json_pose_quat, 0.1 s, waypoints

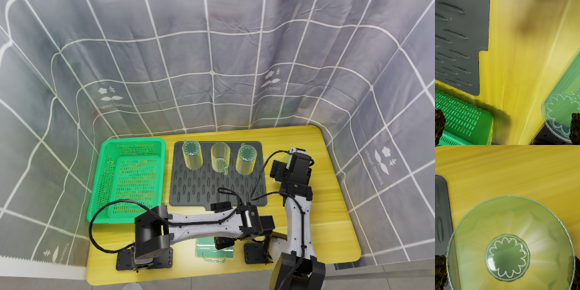R 284 -319 121, 65 -21 -73, -30 -95 1, 90. L 92 -32 116, 29 36 -89, -94 -8 -34, 94. Camera -92 -31 992, 49 -2 -87, -4 -100 0
{"right": {"position": [0.284, -0.319, 0.121], "rotation": [0.058, 0.920, -0.140, 0.361], "gripper": 0.090}, "left": {"position": [0.092, -0.032, 0.116], "rotation": [0.237, -0.735, 0.636, 0.008], "gripper": 0.094}}

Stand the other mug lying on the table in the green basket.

{"right": {"position": [0.298, -0.326, 0.109], "rotation": [0.058, 0.914, -0.140, 0.376]}, "left": {"position": [0.092, -0.031, 0.116], "rotation": [0.237, -0.736, 0.634, 0.012]}}
